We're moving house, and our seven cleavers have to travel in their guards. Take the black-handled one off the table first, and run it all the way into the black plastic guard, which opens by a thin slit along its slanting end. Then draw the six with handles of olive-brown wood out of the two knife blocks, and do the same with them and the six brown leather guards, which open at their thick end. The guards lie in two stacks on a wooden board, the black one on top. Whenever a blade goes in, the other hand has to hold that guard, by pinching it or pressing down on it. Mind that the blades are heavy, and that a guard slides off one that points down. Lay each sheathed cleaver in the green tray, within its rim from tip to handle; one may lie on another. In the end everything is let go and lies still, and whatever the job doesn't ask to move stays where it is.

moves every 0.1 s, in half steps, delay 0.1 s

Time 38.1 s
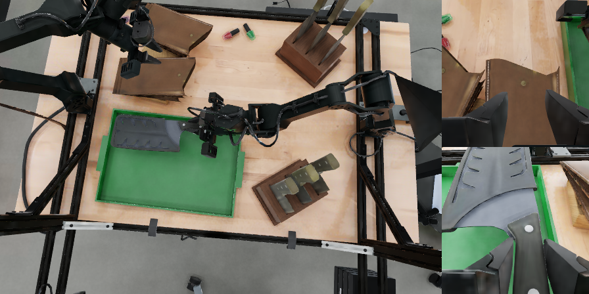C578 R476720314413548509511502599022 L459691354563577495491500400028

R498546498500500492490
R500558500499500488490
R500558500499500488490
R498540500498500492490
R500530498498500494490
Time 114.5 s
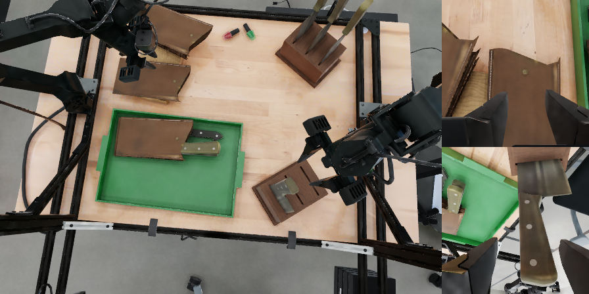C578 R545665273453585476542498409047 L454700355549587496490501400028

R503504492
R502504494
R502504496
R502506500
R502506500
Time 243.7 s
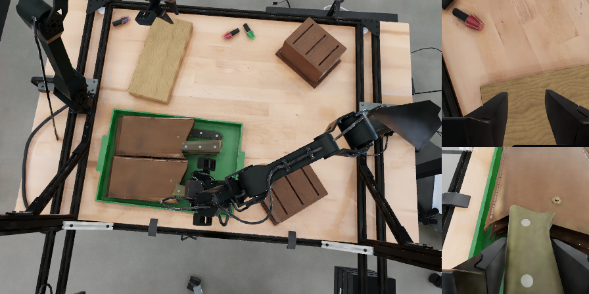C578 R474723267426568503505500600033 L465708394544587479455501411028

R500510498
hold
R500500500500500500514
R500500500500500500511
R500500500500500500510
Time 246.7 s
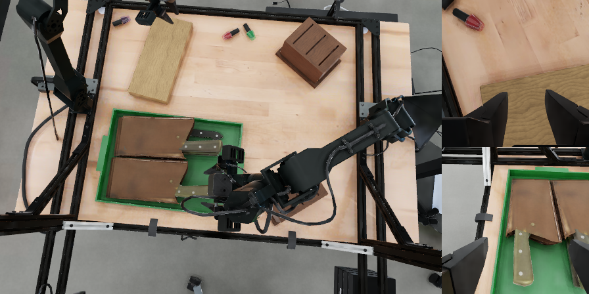C578 R491679266427568503505501600063 L465708394544587479455501411028

R500504498
R500504498
hold
R502504498
R502506498
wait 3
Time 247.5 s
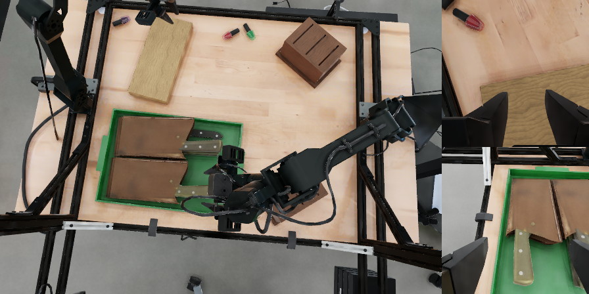C578 R491679266427568503504501600063 L465708394544587479455501411028

hold
hold
hold
hold
hold
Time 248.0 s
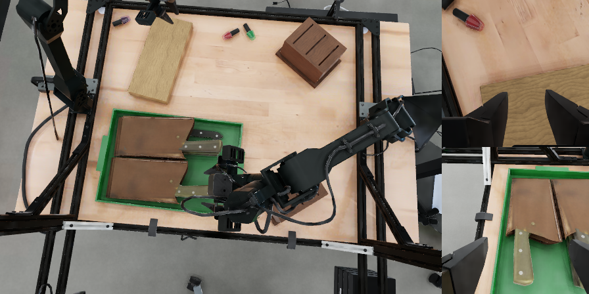C578 R491679266427568503504501600063 L465708394544587479455501411028

hold
hold
hold
hold
hold
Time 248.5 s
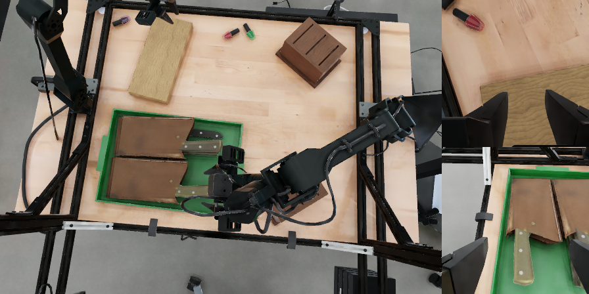C578 R491679266427568502504501600063 L465708394544587479455501411028

hold
hold
hold
hold
hold
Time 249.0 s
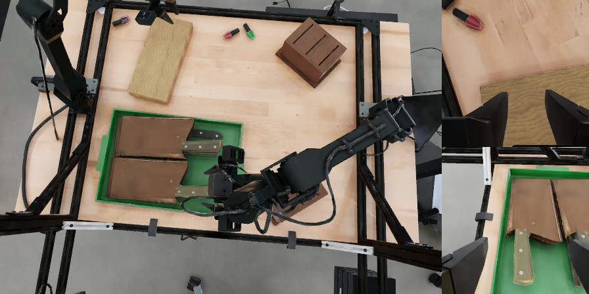C578 R491679266427568502504501600063 L465708394544587479455501411028

done
